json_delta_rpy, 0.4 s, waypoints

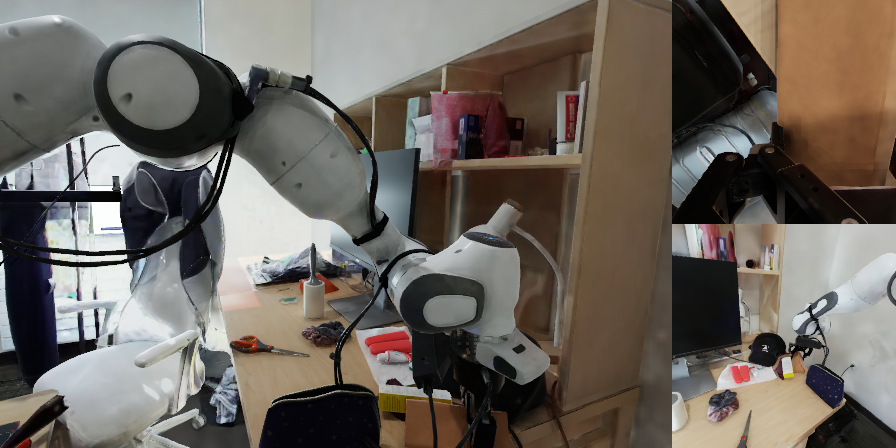R 710 -199 16, 9 8 -99, 71 69 12, 65. Camera 239 -495 441, 55 82 -14, 83 -55 1

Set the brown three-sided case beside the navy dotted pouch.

{"arm": {"position": {"x": -3.6, "y": 3.1, "z": 85.7}, "rotation": {"roll": 0.1, "pitch": 0.1, "yaw": -0.1}, "grip": 0.27}}
